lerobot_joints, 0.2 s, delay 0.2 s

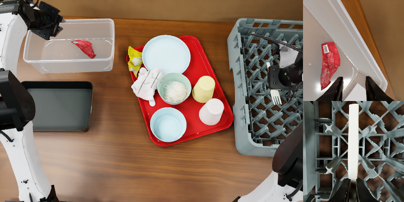R joints -23 112 91 -51 -5 -22, 420 -399 126, 33 -2 -95, 0 -100 2, 8. L joints 12 137 129 -48 17 -55, 595 315 154, 59 -19 -79, 67 -43 60, 25. Camera 27 -31 817, 40 2 -91, 5 -100 0
{"right_j1.pos": -22.5, "right_j2.pos": 111.7, "right_j3.pos": 91.3, "right_j4.pos": -50.6, "right_j5.pos": -5.4, "right_j6.pos": -22.3, "right_grip.pos": 9, "left_j1.pos": 12.1, "left_j2.pos": 137.3, "left_j3.pos": 129.4, "left_j4.pos": -47.8, "left_j5.pos": 16.8, "left_j6.pos": -54.7, "left_grip.pos": 26}

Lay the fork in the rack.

{"right_j1.pos": -22.5, "right_j2.pos": 114.2, "right_j3.pos": 85.2, "right_j4.pos": -44.9, "right_j5.pos": -5.6, "right_j6.pos": -21.7, "right_grip.pos": 3, "left_j1.pos": 12.1, "left_j2.pos": 137.3, "left_j3.pos": 129.4, "left_j4.pos": -47.8, "left_j5.pos": 16.8, "left_j6.pos": -54.7, "left_grip.pos": 26}
